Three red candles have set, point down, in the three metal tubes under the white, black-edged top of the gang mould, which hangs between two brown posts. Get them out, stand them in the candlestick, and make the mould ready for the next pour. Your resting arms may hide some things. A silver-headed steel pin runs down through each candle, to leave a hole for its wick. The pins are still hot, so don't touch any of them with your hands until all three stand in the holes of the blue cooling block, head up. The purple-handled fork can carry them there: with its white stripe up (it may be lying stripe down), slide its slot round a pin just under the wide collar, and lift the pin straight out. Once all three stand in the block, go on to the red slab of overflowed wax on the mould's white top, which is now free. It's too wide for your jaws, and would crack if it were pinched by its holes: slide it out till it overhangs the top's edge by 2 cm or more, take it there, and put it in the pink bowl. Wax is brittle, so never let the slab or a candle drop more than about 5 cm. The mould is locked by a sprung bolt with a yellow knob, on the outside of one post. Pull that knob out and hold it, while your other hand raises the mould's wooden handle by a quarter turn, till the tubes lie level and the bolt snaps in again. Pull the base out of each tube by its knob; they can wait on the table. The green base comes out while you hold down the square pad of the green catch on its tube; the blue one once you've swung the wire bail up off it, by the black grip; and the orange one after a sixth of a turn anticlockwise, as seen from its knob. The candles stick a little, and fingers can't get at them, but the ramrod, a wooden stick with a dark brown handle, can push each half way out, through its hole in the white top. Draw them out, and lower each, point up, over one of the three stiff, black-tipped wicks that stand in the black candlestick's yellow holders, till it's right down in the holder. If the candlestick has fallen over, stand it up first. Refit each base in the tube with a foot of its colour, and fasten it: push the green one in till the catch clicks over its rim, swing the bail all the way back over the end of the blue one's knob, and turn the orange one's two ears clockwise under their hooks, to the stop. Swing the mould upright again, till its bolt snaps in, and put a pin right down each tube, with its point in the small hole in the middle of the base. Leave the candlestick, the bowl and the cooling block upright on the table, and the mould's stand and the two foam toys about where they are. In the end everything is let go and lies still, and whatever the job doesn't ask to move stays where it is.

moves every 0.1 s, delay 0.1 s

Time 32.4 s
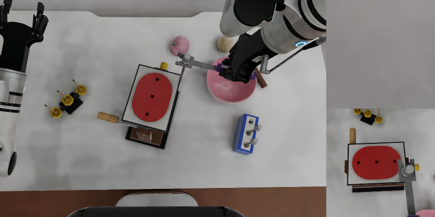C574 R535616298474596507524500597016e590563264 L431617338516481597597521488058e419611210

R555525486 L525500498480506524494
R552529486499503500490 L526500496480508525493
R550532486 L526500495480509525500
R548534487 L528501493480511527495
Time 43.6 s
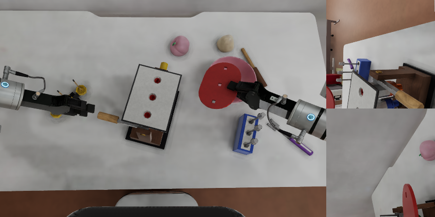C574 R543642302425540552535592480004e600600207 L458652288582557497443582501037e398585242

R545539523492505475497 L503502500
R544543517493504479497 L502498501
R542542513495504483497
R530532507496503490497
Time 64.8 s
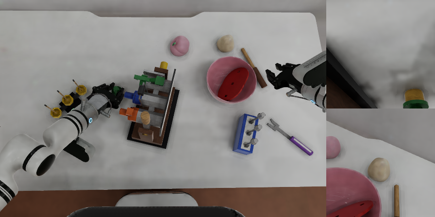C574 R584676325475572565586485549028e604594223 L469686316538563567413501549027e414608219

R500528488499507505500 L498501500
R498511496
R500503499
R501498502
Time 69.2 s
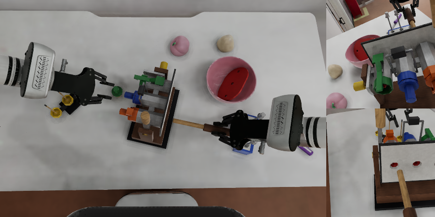C574 R535657278431571516523501597017e611588216 L470656302576564506478534408027e406589247

R497502497
hold
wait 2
L507503499
L515506498
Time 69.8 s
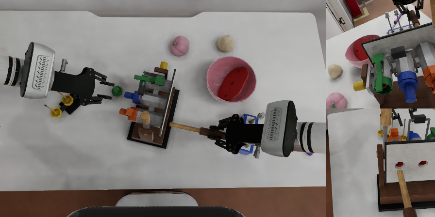C574 R533658276431570516523501597017e610589215 L470656302577564506479534408027e407589247

L524509496
L528511495500500499500
L524509496
L518507497
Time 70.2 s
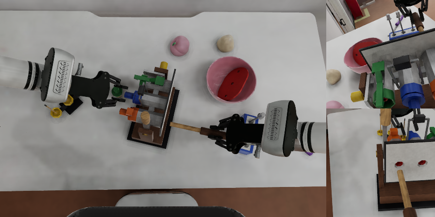C574 R533658276431571516523501597017e610589215 L479659301577563506479534408027e409593246

L509504499500501500473
L503502499500501500473
L500501500500500501484
L500501500500500501484
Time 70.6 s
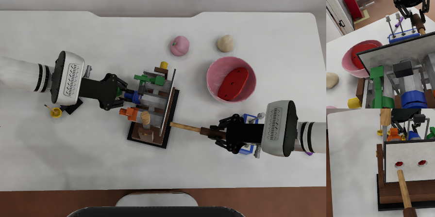C574 R533658276431571516523501597017e610589215 L483660301577563506479534408017e411594246

L500501500501500500484
hold
L494501501
L488500503
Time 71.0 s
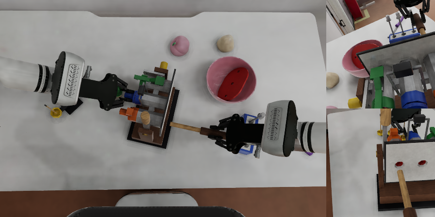C574 R533658276431570516523501597017e610589215 L482660301577563506479535409017e411594246

L479501505
L473501506
L476500506506503503490
L482498506513506505490
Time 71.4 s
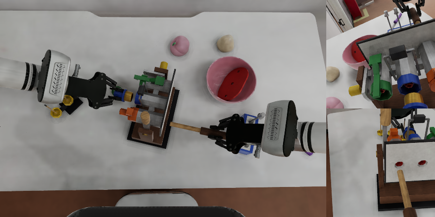C574 R533658276431570516523501597017e610589215 L476661302577563506478535409017e410592248

L485499505523514511490
L485500504530519517490
L488500503533523520490
L488501501533525522490
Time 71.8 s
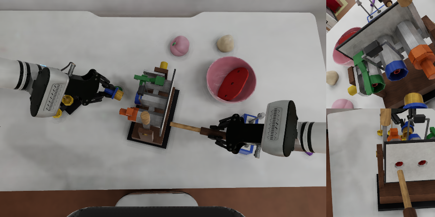C574 R533658276431570516523501597017e610589215 L469661304566573514451557434017e404591242

L487502501533526523490
L488503501534526523490
L489506499533525522490
L490509496533526522490
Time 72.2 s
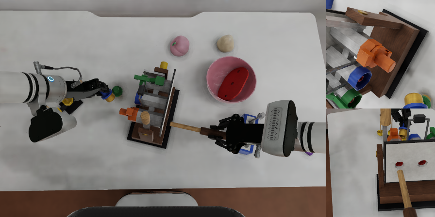C574 R533658276431570516523501597017e610589215 L464663305548582531416553488017e398591234

L491515493530523520490
L493520489526520518490
L496531483523518517490
L497539480521517517490
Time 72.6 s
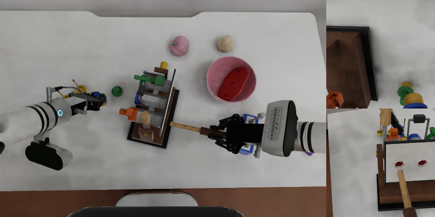C574 R533658276431570516523501597017e610589215 L460668303538579549408525531017e396594222

L499538483512510511490
L501531490506504505490
L502520498503501501490
L501516498
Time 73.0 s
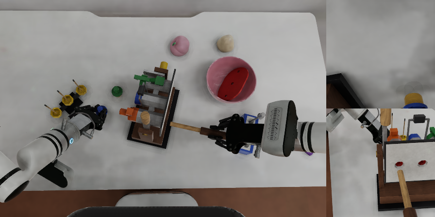C574 R533658277431570516523501597017e610589215 L459684297533574559413500549017e402601209

L501507500501500500514
L501502500501501500512
L502499501500500500510
hold
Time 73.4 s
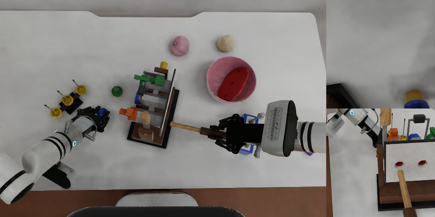C574 R533658277431570516523501597017e610589215 L459687297533574559413500549026e404602209

hold
hold
hold
L497489497
L495479493
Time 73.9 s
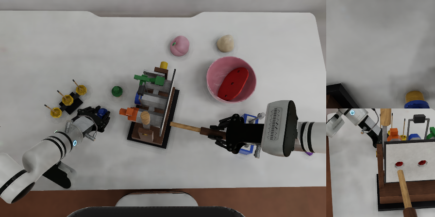C574 R533658277431570516523501597017e610589215 L460686297533574559413500549027e403602209

L496467491496493490500
L499459490491486481500
L503455491484479474500
L506456492478475469500
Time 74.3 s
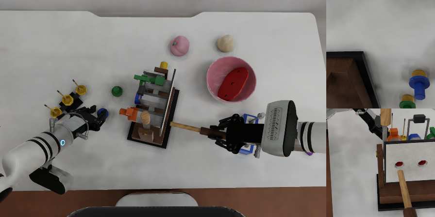C574 R533658277431570516523501597017e610589215 L460672294539572557409523534027e396596206

L508464493476474467500
L507471494475474468500
L506480493474474468500
L507485494473475468500
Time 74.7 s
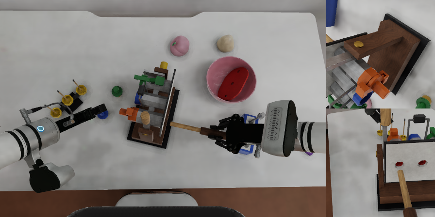C574 R533658277431570516523501597017e610589215 L464658291553569550428568483027e390588207

L505494494473476470500
L505497496474477472500
L505501496480482479500
L504503496487489485500
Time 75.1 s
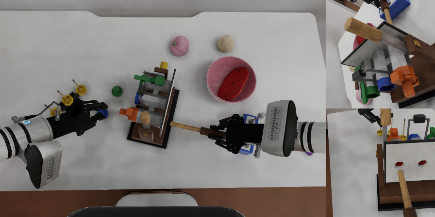C574 R533658277431570516523501597017e610589215 L467654289565561546473574439027e389587207

L503502497493495493500
L501502499497498498500
hold
hold
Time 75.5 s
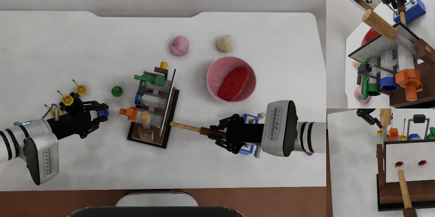C574 R533658277431570516523501597017e610589215 L467655288567559545484571431027e391589205

hold
hold
L508503500
L516506502
L524509504
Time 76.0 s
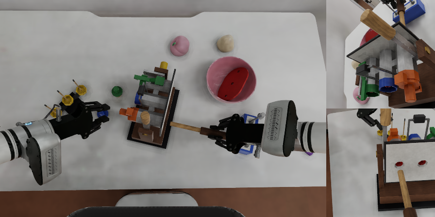C574 R533658277431570516523501597017e610589215 L469656288567559545484570430027e391590206

L528509506
L524508505501501500496
L519505505
L509503503501500500474
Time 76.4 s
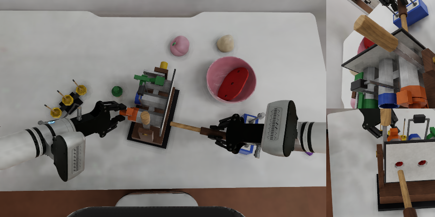C574 R533658277431570516523501597017e610589215 L478660290567559545484570431026e394594210

L504500501500500499475
L500500501500500500485
L500500501500500500485
L500500500500500500485
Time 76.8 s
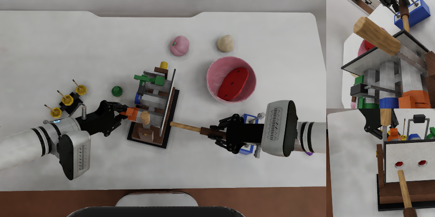C574 R533658277431570516523501597017e610589215 L480660290567559545484571431016e395595212

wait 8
L500500500495500501490
L499501500490500503490
L500500500484502505490
L500500499479502506490
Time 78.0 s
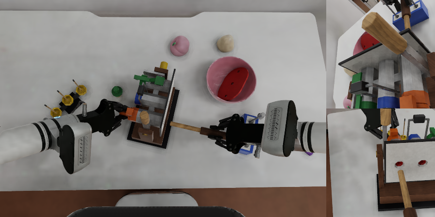C574 R533658277431570516523501597017e610589215 L480661290566565538485561422016e395593218

L500500499476503508490
L499500499475503508490
L499500499475503507490
L500499500475502507490
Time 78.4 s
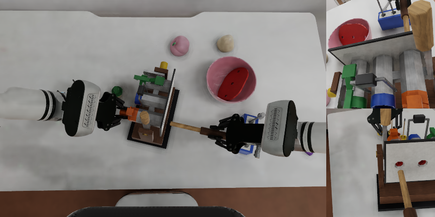C574 R533658277431570516523501597017e610589215 L480661290560579512480529407016e398586239

L500499499474502507490
L500499499475502507490
L501499499481501505490
L502499499487500504490
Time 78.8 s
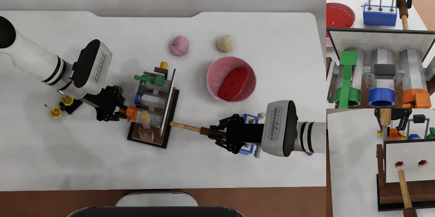C574 R533658277431570516523501597017e610589215 L479661289553583482477494403016e411580258

L496500500493500502490
L490500502
L479500505
L472500506
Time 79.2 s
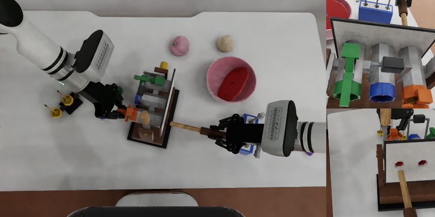C574 R533658277431570516523501597017e610589215 L477661290551582475477485404016e418578262

L468497504507502502490
L468493503515504503490
L461491499521509507490
L457490497524512511490
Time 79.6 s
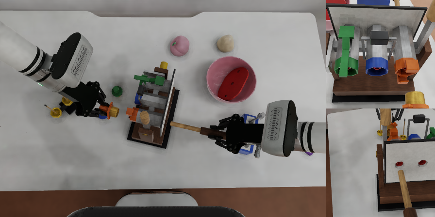C574 R533658277431570516523501597017e610589215 L465660291546587484472497404016e408576257

L455490494527515515490
L453492493529516518490
L457495491530517519490
L462498490529517520490
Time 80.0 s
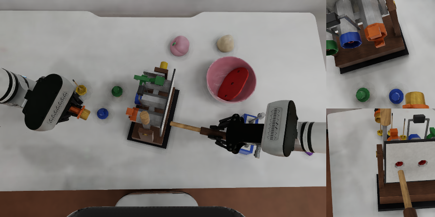C574 R533658277431570516523501597017e610589215 L447657290525596513451524416016e390570242

L471503488522517517490
L478505489516516513490
L483509491515516507490
L487511489516517502490
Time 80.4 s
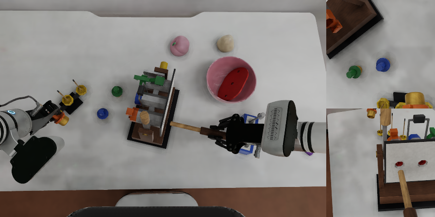C574 R533658277431570516523501597017e610589215 L436658287511591540427534441016e384569227

L489511489518510502490
L492509491520504503490
L499509490518499508490
L498511490514494514490
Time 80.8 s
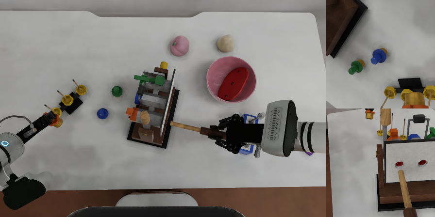C574 R533658277431570516523501597017e610589215 L431660286511577562417542464016e384577204

L502514490506495515490
L503516491500497516490
L502521492504501517490
L505524492510504516490
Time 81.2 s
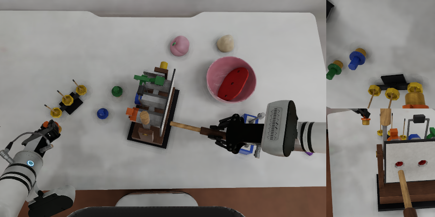C574 R533658277431570516523501597017e610589215 L430666283491571570410524464016e400594190

L506533486510505518490
L506535486509504520490
L507534489506503514490
L505531493503502509490
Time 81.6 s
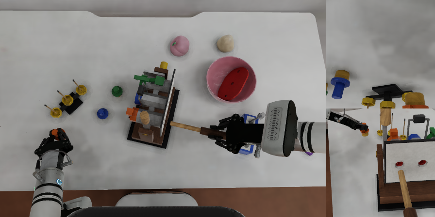C574 R533658277431570516523501597017e610589215 L432677279479556580404506472016e416602182

L501523498501501505490
L502517500
L501508501501500501514
L500502500500500501513
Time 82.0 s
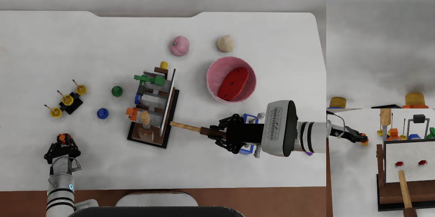C574 R533658277431570516523501597017e610589215 L433686278477553581404501473016e421606184

L500499501500500500511e495500505
Le495500505
hold
hold
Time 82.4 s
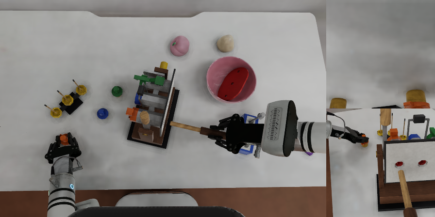C574 R533658277431570516523501597017e610589215 L433686278477553582404501473027e421607186

hold
hold
hold
hold
hold
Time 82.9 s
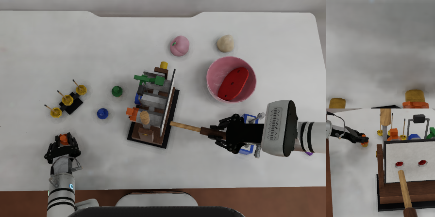C574 R533658277431570516523501597017e610589215 L433686278477553582404501472027e420606185

hold
R495499501 L502492494
R490498503501500501490 L504484488
R485498504 L503481487498500494500
R484499504 L501481489496499489500
R482499504 L499484495492497484500
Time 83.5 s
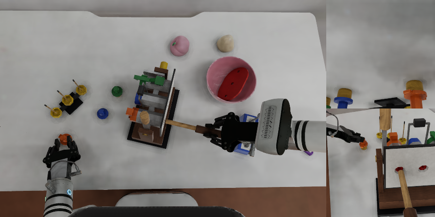C574 R530658278431570517524500597017e610590216 L434681275479554581404503473027e419604182

R480499504 L498487500488495481500
R478499505 L499486505487493480500
R477499506 L502485506487492481500
R479499505 L502484507486492482500
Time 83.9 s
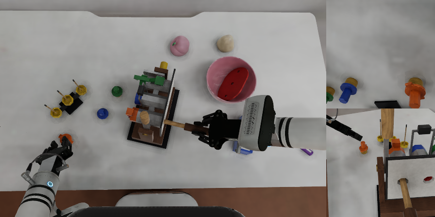C574 R522658279431570517524501597017e607592220 L434676273491573568411524462027e406596184

R481498505 L503485508486493481500
R498498501 L503486509486495482500
R513498497 L502488508486497484500
R531500493 L502486509484494486500
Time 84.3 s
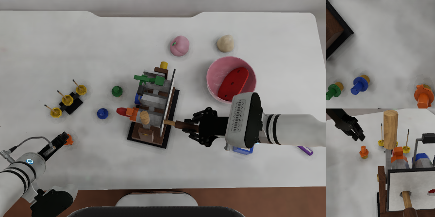C574 R518658280430570517523499597017e606593222 L436672275507587549424537446027e392589200

R541501491 L502485511483489486500
R538502494 L506484513483490485500
R529501497 L507485513483490484500
R519500511 L510483517481489482505
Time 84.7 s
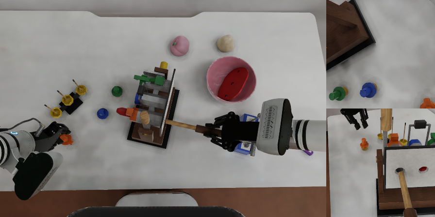C574 R532657278430569517523499597017e610589217 L440667276523594527441535428027e385578218

R513501524 L515483518479488481505
R507499528 L526481523477486479500
R503499523 L537481523474486478500
R501499512 L548482526475488481500
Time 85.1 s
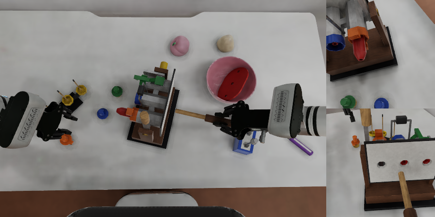C574 R537658286431570517523500597017e610588221 L447660283547588503464522410031e388574234

R500499504 L554485526477491485500
L546489520485495490500
L534493513491498495500
L516497506496499498500
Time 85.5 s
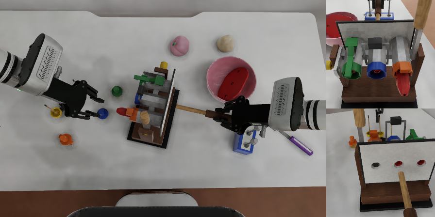C574 R537658288430570517523500597017e609588224 L464655291562577487477502403031e402578252

L507499503
hold
hold
hold
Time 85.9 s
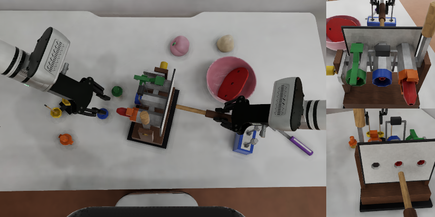C574 R537658288430570517523500597017e609589224 L467655292563576485478500403031e406579255

hold
R494500502
R488500503
R484500503
R484501503
R482501504
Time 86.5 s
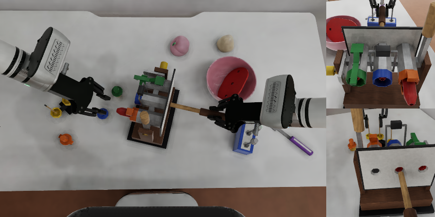C574 R533658289430570517524500597017e608589226 L467655292563576485478500403031e406579255

R481500504
R478499505
R477500505
R477499505
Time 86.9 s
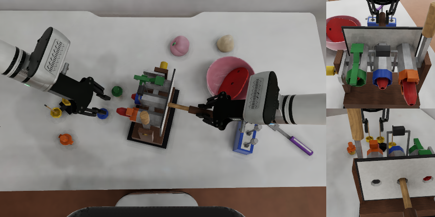C574 R525658290431570517524500597017e605591229 L467655292563576485478500403031e406579255

R480499505
R497499500
R514499496
R531500493
